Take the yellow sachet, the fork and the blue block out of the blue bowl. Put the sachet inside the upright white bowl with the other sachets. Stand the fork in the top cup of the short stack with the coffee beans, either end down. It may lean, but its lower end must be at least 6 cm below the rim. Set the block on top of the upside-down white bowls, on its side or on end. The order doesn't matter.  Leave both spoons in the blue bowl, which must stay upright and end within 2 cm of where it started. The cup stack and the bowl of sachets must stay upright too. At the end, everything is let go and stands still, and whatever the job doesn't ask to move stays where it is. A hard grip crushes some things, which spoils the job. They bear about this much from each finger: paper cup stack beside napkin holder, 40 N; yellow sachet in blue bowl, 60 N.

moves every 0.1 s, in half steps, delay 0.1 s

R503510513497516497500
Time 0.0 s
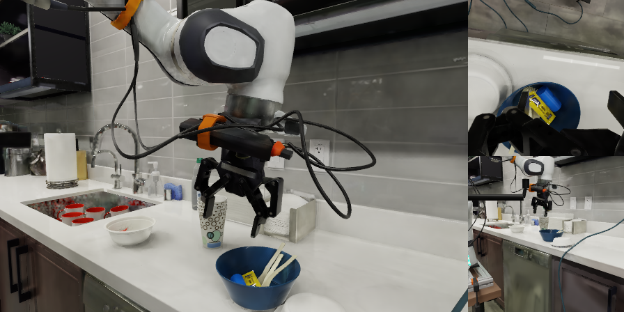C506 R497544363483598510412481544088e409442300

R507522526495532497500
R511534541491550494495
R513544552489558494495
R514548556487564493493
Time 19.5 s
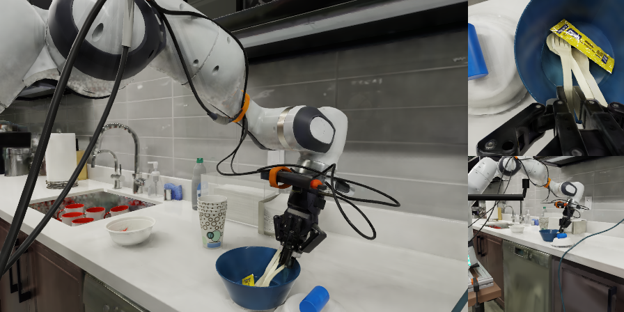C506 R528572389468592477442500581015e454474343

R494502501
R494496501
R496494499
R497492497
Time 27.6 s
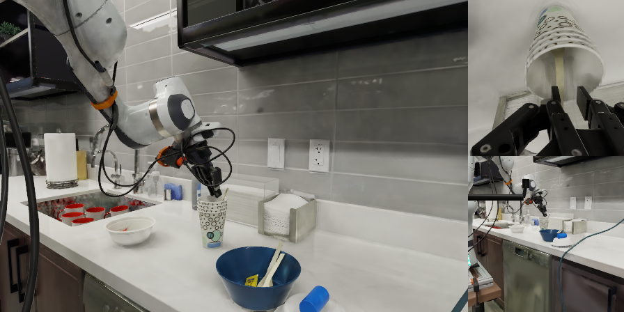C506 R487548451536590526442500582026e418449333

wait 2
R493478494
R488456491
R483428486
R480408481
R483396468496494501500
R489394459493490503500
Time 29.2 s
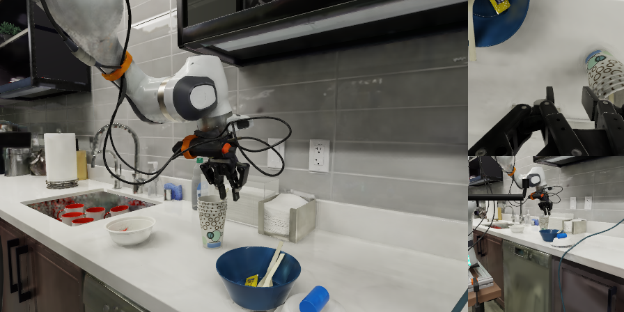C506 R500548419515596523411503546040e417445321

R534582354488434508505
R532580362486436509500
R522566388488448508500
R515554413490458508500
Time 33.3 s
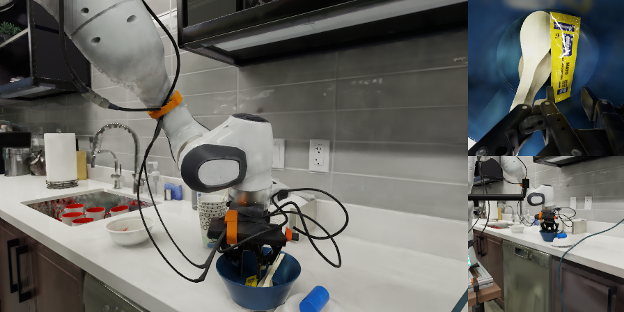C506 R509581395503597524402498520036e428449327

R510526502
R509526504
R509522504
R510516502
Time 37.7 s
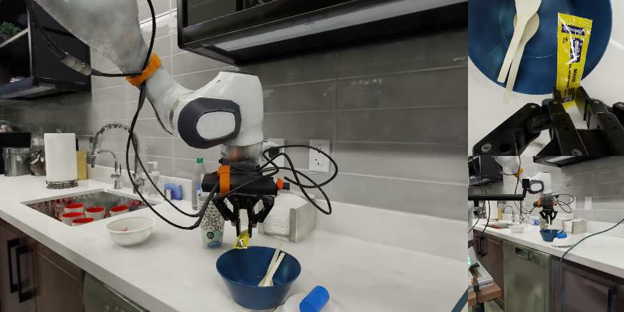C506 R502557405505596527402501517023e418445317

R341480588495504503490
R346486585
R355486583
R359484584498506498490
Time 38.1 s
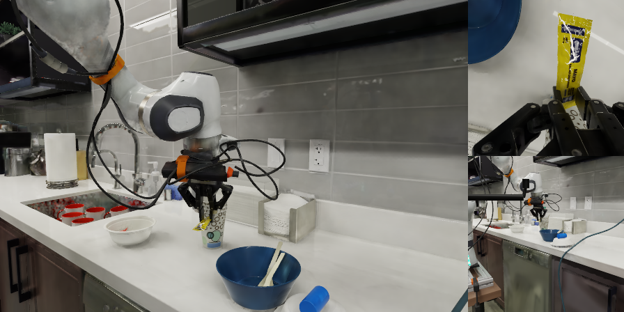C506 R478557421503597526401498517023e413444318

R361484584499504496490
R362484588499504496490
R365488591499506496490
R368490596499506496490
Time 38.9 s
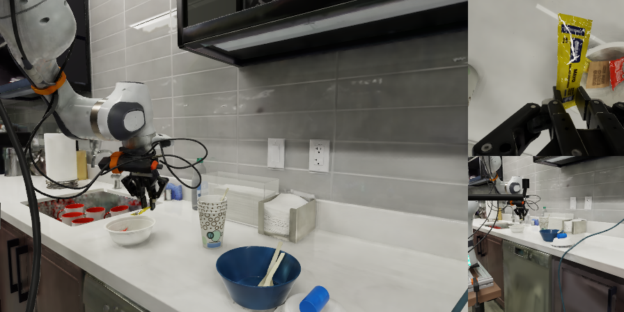C506 R433557448503597526401498517023e408445326

R435490572499506496490
R469488547499506496490
R492486527497506495490
R507484514497504495490
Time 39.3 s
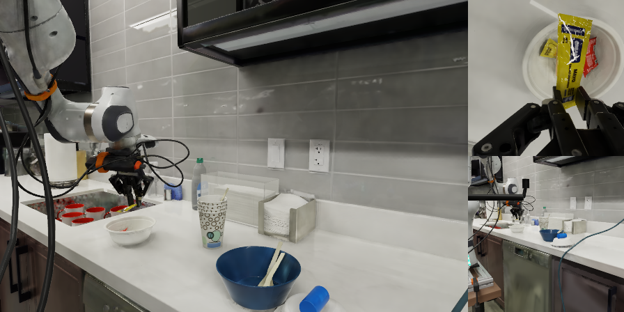C506 R424558456503596527401498517023e408447332

R510482508497504495490
R509480504497504495490
R509480504497504495490
R508484502497504497490
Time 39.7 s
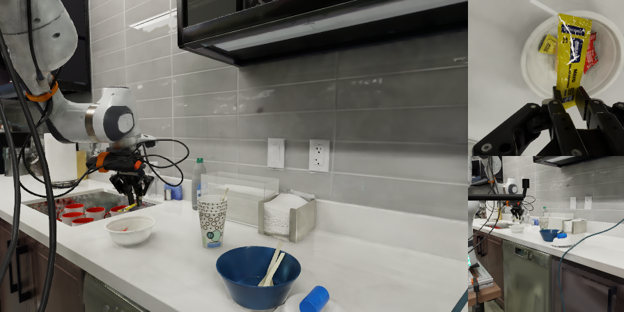C506 R425557457504596527402499517023e409448332

R506488499
R503494497
R501498496
R499500496
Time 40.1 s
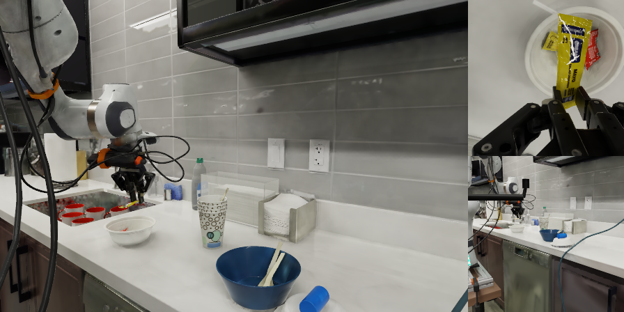C506 R426556457505597525402500519023e409448332

hold
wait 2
R491516512
R484534525
R476558542
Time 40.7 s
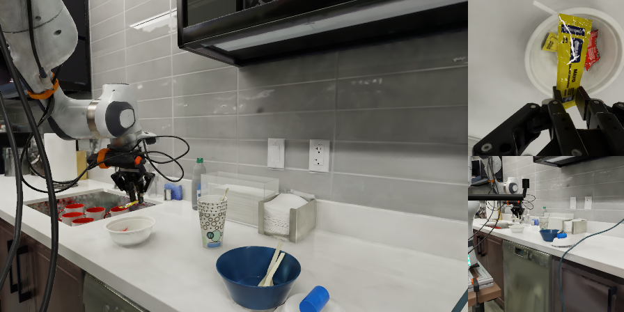C506 R425557457505597525402500519023e409448334

R473578558
R480588555
R490592547
R499576534
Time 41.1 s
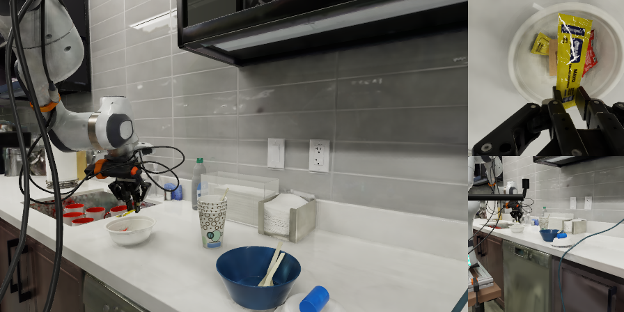C506 R421568461505597523402501519023e410451341

R502558527
R503542523506500501490
R500532520506500499490
R500520518506500499490
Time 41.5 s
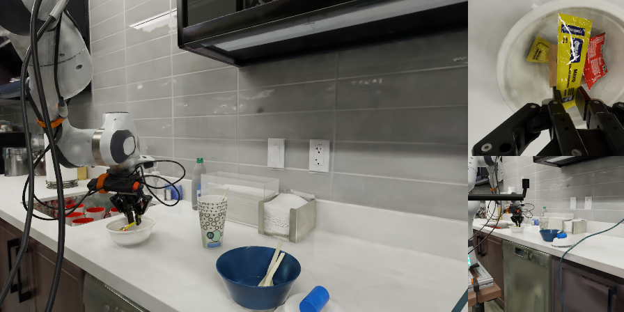C506 R421576462505597523402501519023e411454346

R498512518506500499490
R499506516506500501519
R499504516506500501519
R500504516506500501519
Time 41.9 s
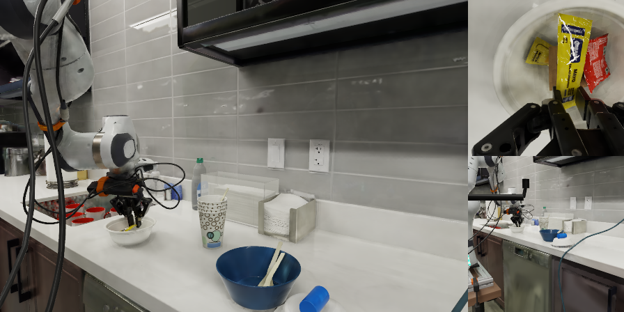C506 R421577463505597523402501519031e411455347

R499504514506500501511
R499504512
R500504508
R501502504
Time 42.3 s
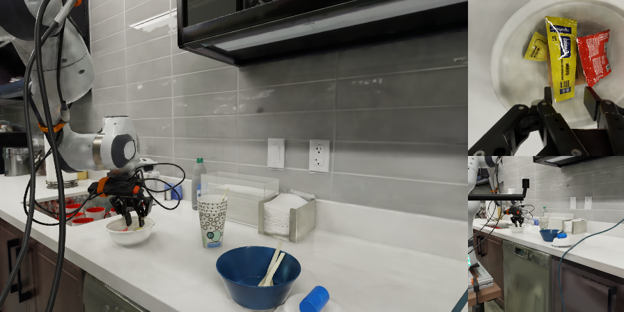C506 R421577464505597525402500519042e412455347

hold
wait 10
R496476499
R496454499
R497422497
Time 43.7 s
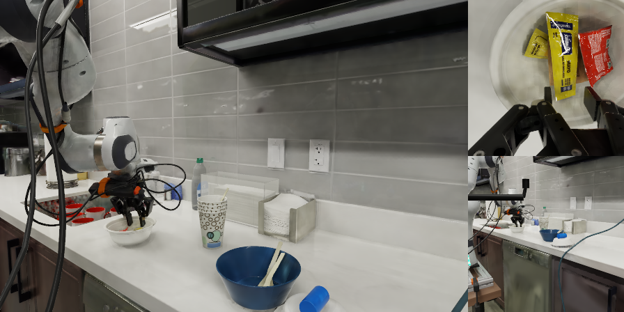C506 R422576466505596526402500519042e411455347

R495398493
R497382487
R497378485
R498398483
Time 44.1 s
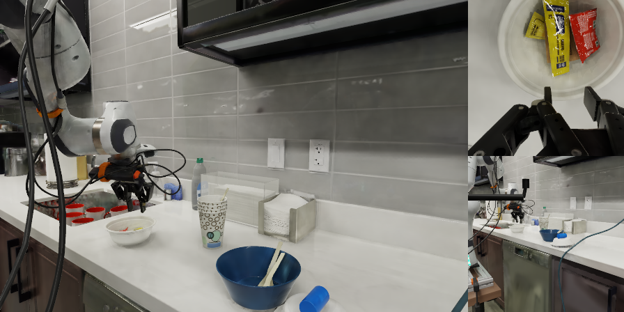C506 R422561467505596527402499520042e410452342

R498418483
R495454485494496501500
R497478487494496501500
R497494487496496501500
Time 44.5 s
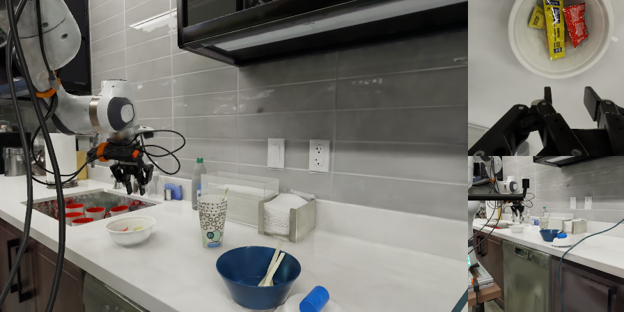C506 R422551466505596527402500520042e409449337

R498500489
R498500489
R498500489
R497498493
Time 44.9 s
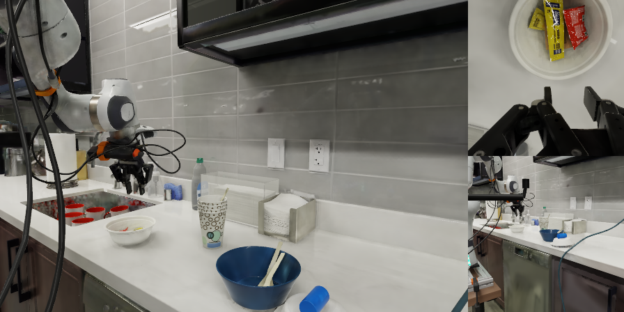C506 R421551465504596526402499519042e409449337

R499496496
R498496498
R500496498
hold
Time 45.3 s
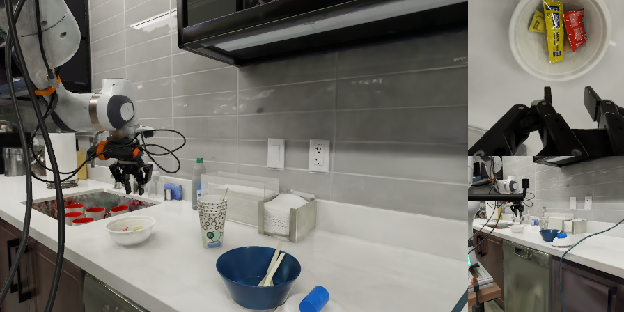C506 R421551465504597526402500518042e409449336

hold
hold
hold
hold
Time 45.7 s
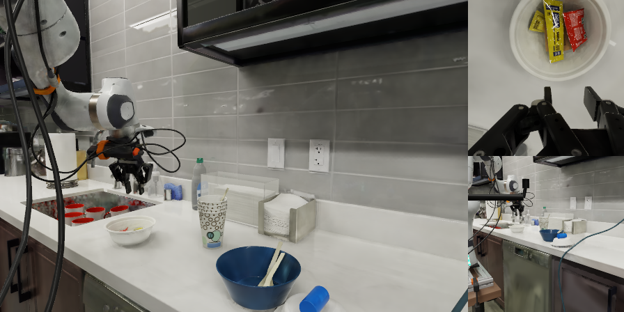C506 R421551465504597526402500518042e409449336

hold
hold
hold
hold
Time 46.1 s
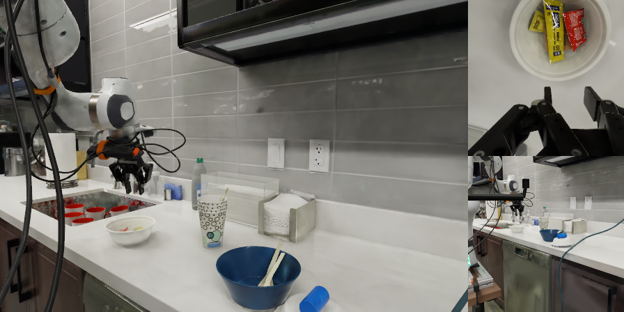C506 R421551465504597526402500518042e409449336

hold
hold
hold
hold
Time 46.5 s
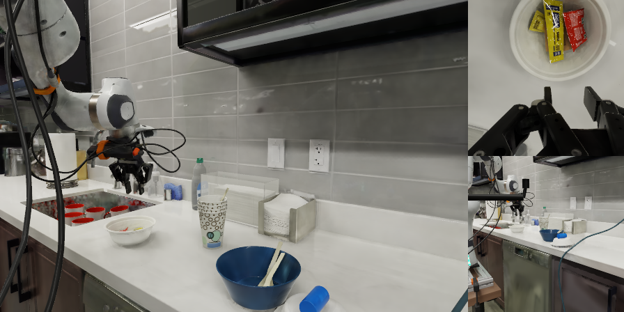C506 R421551465504597526402500518042e409449336

hold
hold
hold
hold
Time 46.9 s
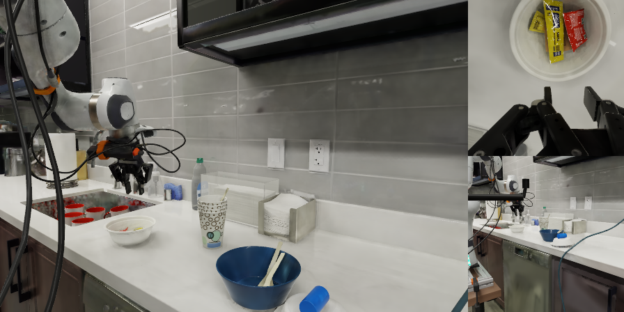C506 R421551465504597526402500518042e409449336

done
